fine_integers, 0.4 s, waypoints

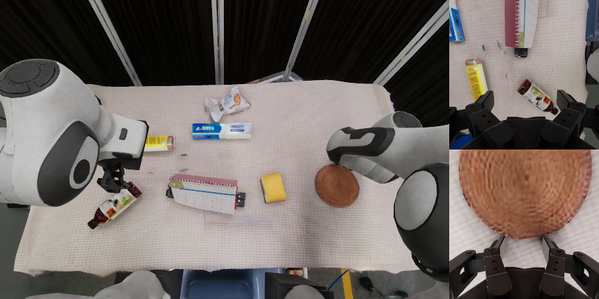R 477 -411 16, 1 0 -100, 36 93 0, 50. L 322 247 305, -2 1 -100, -100 0 2, 85. Camera 164 0 860, 37 4 -93, 8 -100 -1
47700,-41086,1629,5799,30747,12,4969,32171,24705,30550,22160,-22193,-311,8499

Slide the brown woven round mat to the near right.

43034,-39115,2031,5728,30790,272,4975,32169,24705,30548,22160,-22193,-312,8500
